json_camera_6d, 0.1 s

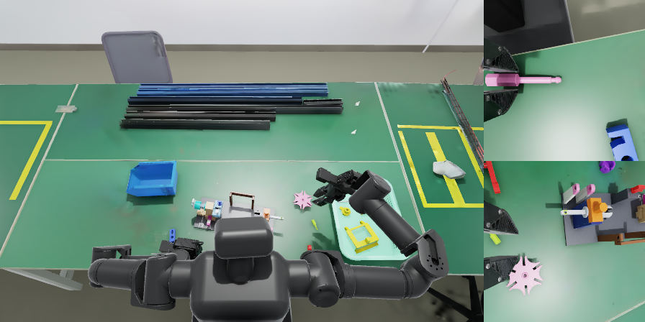R 324 160 1260, -40 39 83, 27 -82 51, 28. L -208 461 1328, 2 53 85, 17 -83 52, 24. Camera 1384, -1 -54 -84
{"right": {"position": [0.324, 0.160, 1.260], "rotation": [-0.877, -0.430, -0.217, 0.274, -0.816, 0.509], "gripper": 0.028}, "left": {"position": [-0.208, 0.461, 1.328], "rotation": [-0.985, -0.134, 0.113, 0.173, -0.835, 0.522], "gripper": 0.024}}

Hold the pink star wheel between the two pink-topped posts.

{"right": {"position": [0.324, 0.160, 1.260], "rotation": [-0.877, -0.429, -0.217, 0.274, -0.816, 0.509], "gripper": 0.029}, "left": {"position": [-0.207, 0.461, 1.328], "rotation": [-0.985, -0.133, 0.113, 0.173, -0.835, 0.522], "gripper": 0.000}}
